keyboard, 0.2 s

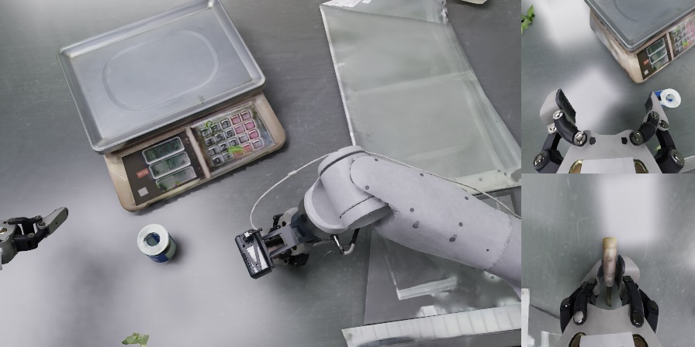R 22 784 170, -46 87 -19, -40 -1 92, 21. L -360 637 216, 11 58 81, 99 0 -13, 126. Camera 798, 0 92 38, 100 0 0

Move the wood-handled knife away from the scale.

R> r1 x14
